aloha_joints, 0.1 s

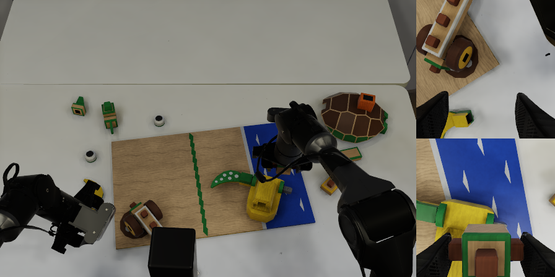R joints 23 107 -81 -6 60 27, 371 -165 128, 20 -1 -98, -3 -100 1, 53. L joints -9 65 -37 -18 53 115, 199 222 133, 19 -29 -94, -88 38 -29, 55. Camera -239 -34 1082, 58 3 -82, 6 -100 0
[-0.159, 1.139, -0.644, -0.310, 0.923, 2.014, 0.55, 0.399, 1.870, -1.408, -0.102, 1.042, 0.478, 0.53]

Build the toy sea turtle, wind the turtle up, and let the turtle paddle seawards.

[-0.159, 1.139, -0.644, -0.310, 0.923, 2.014, 0.56, 0.327, 1.883, -1.354, -0.148, 0.990, 0.650, 0.13]
